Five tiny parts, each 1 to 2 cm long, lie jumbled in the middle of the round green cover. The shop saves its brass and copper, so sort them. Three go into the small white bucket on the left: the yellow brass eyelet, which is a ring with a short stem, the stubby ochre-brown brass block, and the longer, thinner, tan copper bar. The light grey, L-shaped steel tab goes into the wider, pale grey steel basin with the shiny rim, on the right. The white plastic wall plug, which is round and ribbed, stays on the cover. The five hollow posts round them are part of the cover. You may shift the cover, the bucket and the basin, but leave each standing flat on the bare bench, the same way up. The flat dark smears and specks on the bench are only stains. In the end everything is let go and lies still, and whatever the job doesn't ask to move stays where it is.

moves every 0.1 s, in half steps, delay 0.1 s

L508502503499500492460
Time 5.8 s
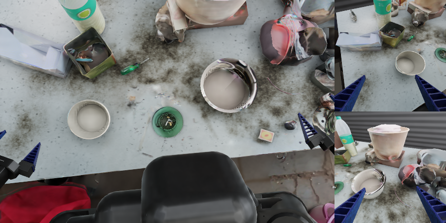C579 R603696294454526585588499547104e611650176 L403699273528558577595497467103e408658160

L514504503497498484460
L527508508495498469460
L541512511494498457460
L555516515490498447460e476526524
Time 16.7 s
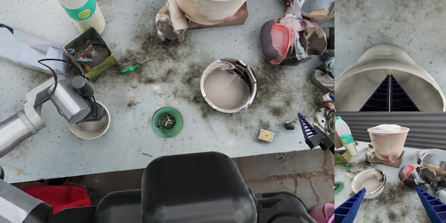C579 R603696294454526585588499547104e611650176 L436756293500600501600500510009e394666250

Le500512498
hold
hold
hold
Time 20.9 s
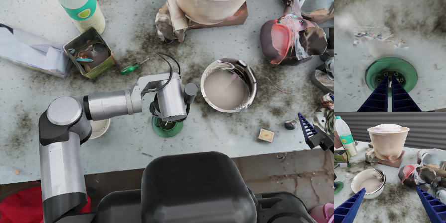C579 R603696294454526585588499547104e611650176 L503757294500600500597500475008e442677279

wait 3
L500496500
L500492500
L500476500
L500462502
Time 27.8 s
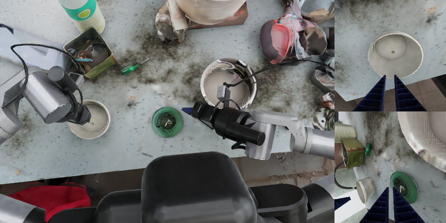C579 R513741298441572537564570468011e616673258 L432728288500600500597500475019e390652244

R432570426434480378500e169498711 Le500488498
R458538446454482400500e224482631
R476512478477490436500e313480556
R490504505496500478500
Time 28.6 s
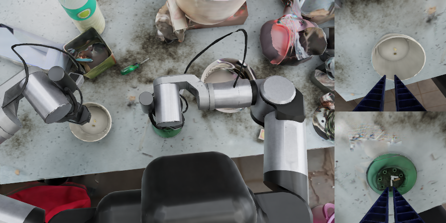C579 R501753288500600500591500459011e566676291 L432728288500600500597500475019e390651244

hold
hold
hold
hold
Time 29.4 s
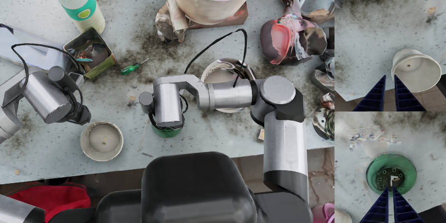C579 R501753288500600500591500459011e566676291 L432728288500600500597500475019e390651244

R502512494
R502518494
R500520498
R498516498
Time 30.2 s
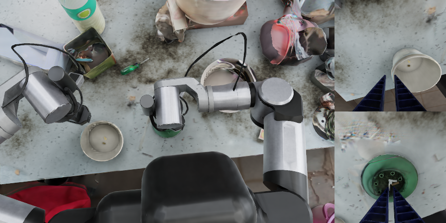C579 R502757287501600500591500458011e566678290 L432728288500600500597500475019e390651244

R498502500500502502495
R498504500500502502495
hold
hold
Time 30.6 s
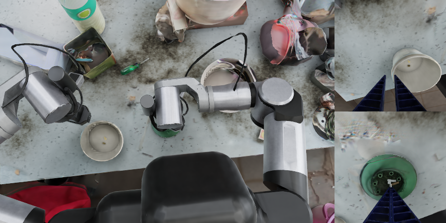C579 R501758287500600500591500458003e567678290 L432728288500600500597500475019e390651244

hold
hold
R500502500500500500505
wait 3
R500502496
R503500492
R503500490
R505502490
R504502494500500500514
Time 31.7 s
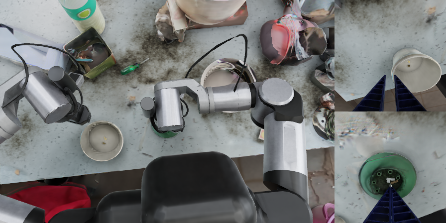C579 R501757286500600500591500458003e567678290 L432728288500600500597500475019e390651244

R504502498500500500506
hold
hold
hold
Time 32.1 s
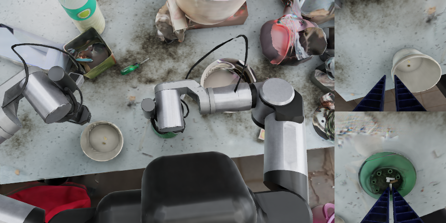C579 R502757285500600500591500458008e567678290 L432728288500600500597500475019e390651244

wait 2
R502488500
R502476500
R499478506500472500500
R497486514500444502500
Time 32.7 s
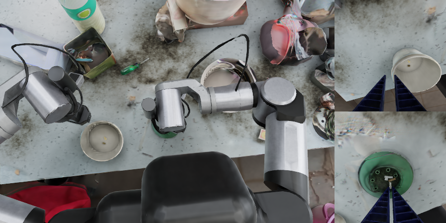C579 R503755285500600500593500462007e567677290 L432728288500600500597500475019e390651244

R499494514500432500520
R497496510500426500520
R497498508500426502511
R497498508500426502500e490500501
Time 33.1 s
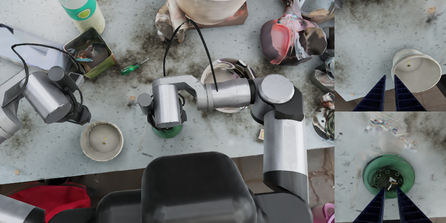C579 R503755288500600500599500515026e565674291 L432728288500600500597500475019e390651244

R497498508500424500490e488500501
R495496508500426500495
R499496510502440500491
R499498510500452500494
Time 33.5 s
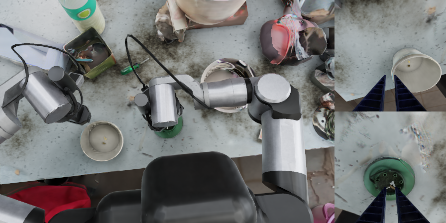C579 R503755290500600500573500569018e563673292 L432728288500600500597500475019e390651244

R498498506500474500500
R496498504
R496498500
R496498500
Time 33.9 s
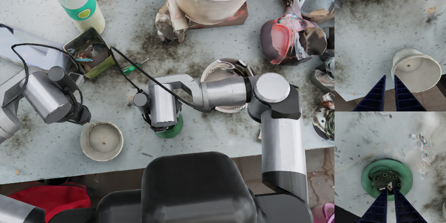C579 R503754291500600500565500576015e562672292 L432728288500600500597500475019e390651244

R496496500
R496496500
R496498500
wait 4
R498504498500490502500
R496508496500480502500
R500514496500488500500
R502518498
R504514500
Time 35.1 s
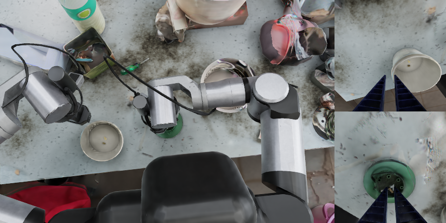C579 R502756290499600500558501582015e562673292 L432728288500600500597500475019e390651244

R504510500
R502508500
R502508498
R502506498500498498495
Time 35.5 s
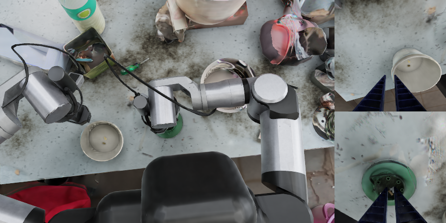C579 R502757290499600500558500582015e562674292 L432728288500600500597500475019e390651244

R504504498500498498495
R504504498500500498494
R504504498500500498495
R504504498498500500495
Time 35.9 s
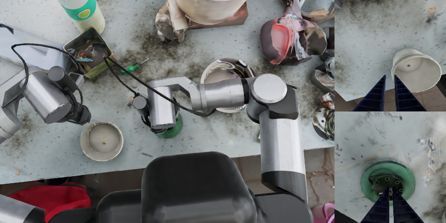C579 R502757290500600501558500582008e562674292 L432728288500600500597500475019e390651244

R504504498498500500495
R504504498500500500495
R504504498500500498505
R504504498
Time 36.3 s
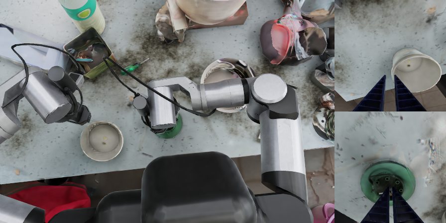C579 R502757290499600501557500582008e562674292 L432728288500600500597500475019e390651244

R504504498
R504502498
R504502498
R504504498
R502504498
R504502498
R504502498
R504504498
R504504498
R504502498
R504502498
R502500502
R502498504
R502480504
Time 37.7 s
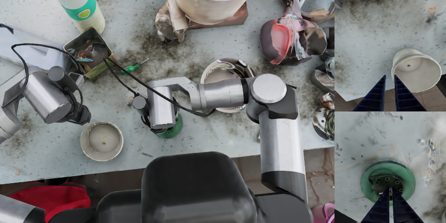C579 R502757290500600500557500582008e562673292 L432728288500600500597500475019e390651244

R502462504
R511430511
R525406516
R553408535
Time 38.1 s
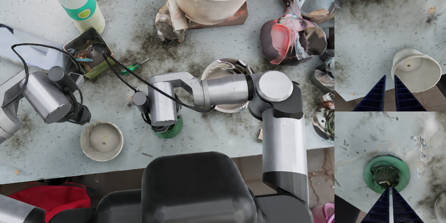C579 R506745292501600499558500582008e566667293 L432728288500600500597500475019e390651244

R576420547
R596444554
R600458557
R608476555
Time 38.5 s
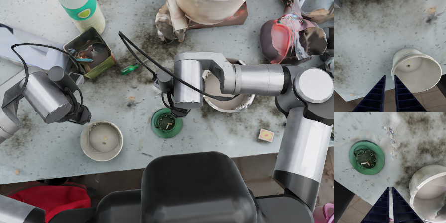C579 R522733301500600500557500582008e580659291 L432728288500600500597500475019e390651244

R608486555
R600500549
R588506546
R571514538
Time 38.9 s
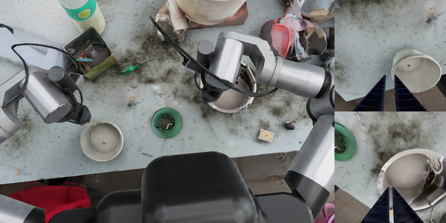C579 R545732312500600500556500583008e596656285 L432728288500600500597500475019e390651244

R558516531
R535518519
R519518512
R508510505
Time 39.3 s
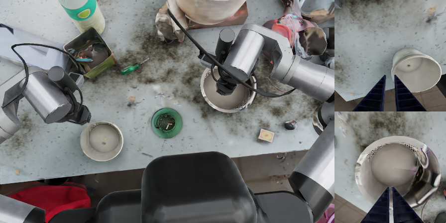C579 R553735317500600500557500582008e601656282 L432728288500600500597500475019e390651244

R504502502
hold
hold
R504518502
R506536502
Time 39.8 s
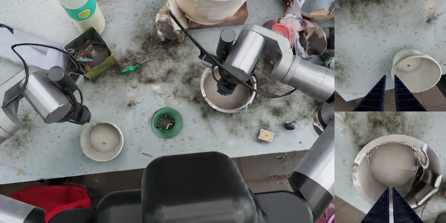C579 R554737318500600501557499582008e601658282 L432728288500600500597500475019e390651244

R510564501
R510580503
R510572499
R506558499
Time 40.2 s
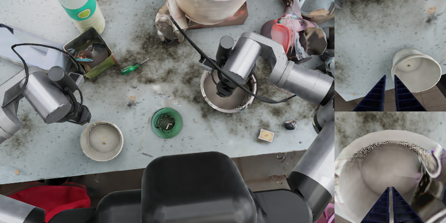C579 R556751318500600500557500582008e601663282 L432728288500600500597500475019e390651244

R504536500
R502522498
R500510502500500500514e500516496
R500506498500500500511e500514496
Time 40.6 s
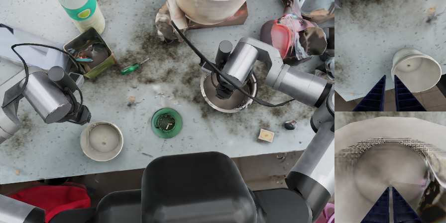C579 R556757318500600500557500582013e600666281 L432728288500600500597500475019e390651244

R500502500500500502506
hold
hold
hold
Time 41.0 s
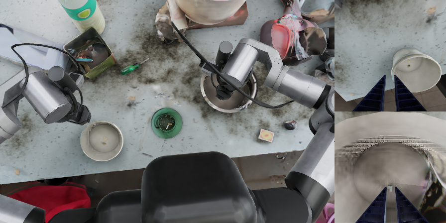C579 R556757318500600500557500582019e601667281 L432728288500600500597500475019e390652245

hold
R502482498500502500500 L516498499500502500506
R506464497500504500500 L532496499500502500506
R521436494500512500500 L564504499500516500500
R533418489500522500500 L588514499500528500500
R537414487502526498500 L607524497500548500500
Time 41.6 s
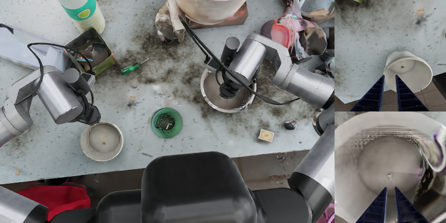C579 R561745316499600499565501576019e605662278 L444729289500600500594500465024e396655253

R538418483502524500500 L611528497500564500500
R533434485502516500500 L615530498500576500500
R531448491500510498500 L610532499500582500500
R519464492 L610536499500584500495
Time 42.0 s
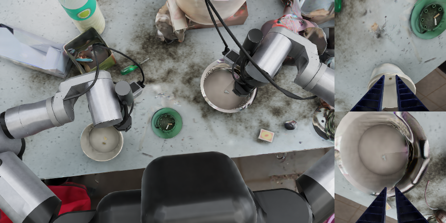C579 R568731313500600499575500566019e611654273 L468735288501600500561500421024e411664268

R512476497502502500500 L608538499500582502495
R506488497 L606540499500572502490
R502496498 L604542501500564500490e597512538
L590540500500546500493e586508527
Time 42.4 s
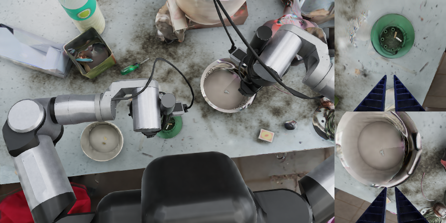C579 R570728312500600500576500565019e613651271 L492744288501600500508500400012e430670278

L574538502500528502500
L552538502500516502500
L536536503
L516528501
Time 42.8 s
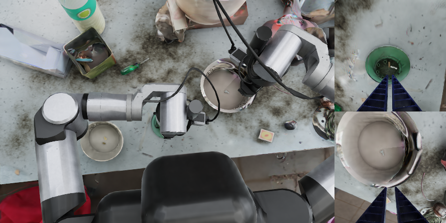C579 R569728312500600500576500565019e613651271 L504751288500600501494501400009e442672281

L504522498
L498514500
L500506498
hold
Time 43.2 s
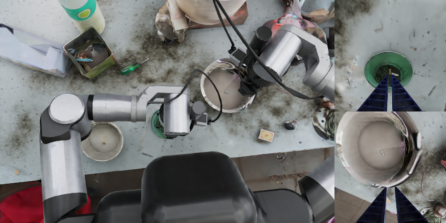C579 R569728312500600500576500565019e613651271 L504754288500600501494501400009e444674281

hold
L500508498
L502512496
L500514498
L500516498
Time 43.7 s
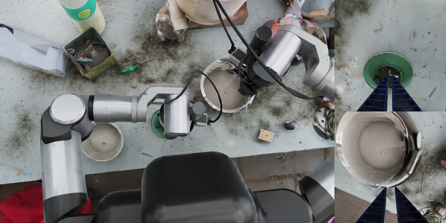C579 R569728312500600500576500565019e613651271 L504755288500600501494501400009e444675281

L500514498
L500510498
L500506500
L500504500
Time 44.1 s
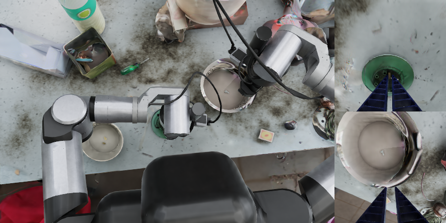C579 R569728312500600500576500565019e613651271 L504757288500600500494500400009e445675280

L500502500500500500495
L500502498500500500495
L500502498498500500495
hold
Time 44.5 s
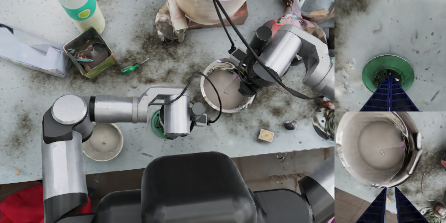C579 R569728312500600500576500565019e613651271 L504757288500600500494500400003e445676280

hold
hold
L500502498500500500505
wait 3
L502500500
L504498504
L504480504
L502462502
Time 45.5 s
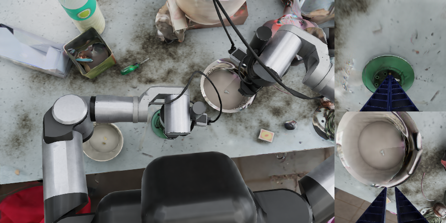C579 R569728312500600500576500565019e613651271 L505757288499600499494499400003e444674280

L486430501
L468412495
L437418487
L412432477
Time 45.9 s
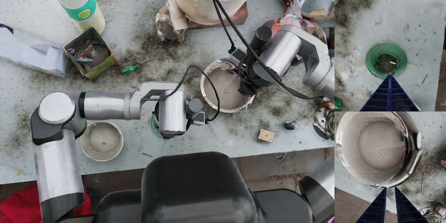C579 R569728312500600500576500565019e613651271 L497742286500600500495500400003e436668280

L396450469
L393464465
L389480463e389462440
L389488465e390462426
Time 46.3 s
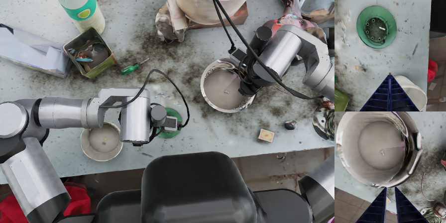C579 R569728312500600500576500565019e613651271 L474734280500600500495500400003e415660271

L396496467
L408502468
L428510476
L443514481
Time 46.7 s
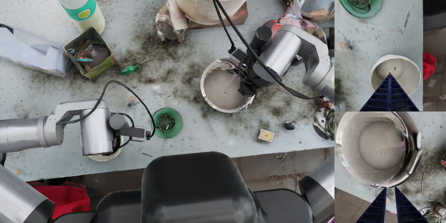C579 R569728312500600500576500565019e613651271 L456734274500600500494500400003e399655258

L465516487
L481516492
L492510497
L498502498
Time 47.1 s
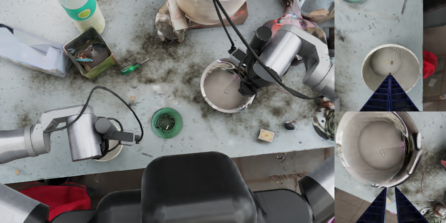C579 R569728312500600500576500565019e613651271 L450738272500600500494500400003e393654251

hold
hold
L500516500
L498532498
L499556492
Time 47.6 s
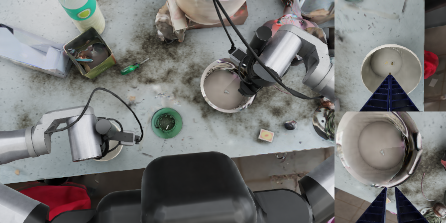C579 R569728312500600500576500565019e613651271 L450741272500600501493501400003e394657251

L501570492
L499564490
L499552492
L498532498e501530494
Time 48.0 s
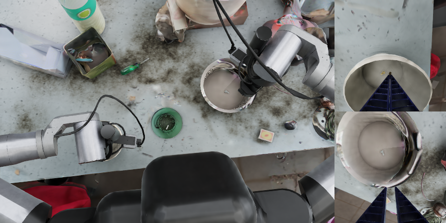C579 R569728312500600500576500565019e613651271 L450754271500600501493501400003e394663251

L498518498e499522494
L500508502500500500514
L500504502500500500511
L500502504500500500506
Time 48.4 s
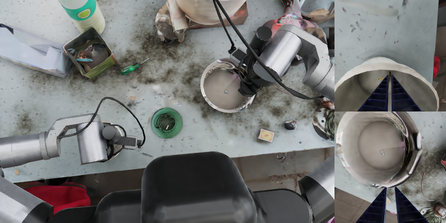C579 R569728312500600500576500565019e613651271 L450756270500600500494500400014e394667251

hold
hold
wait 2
L500484500
L500468500
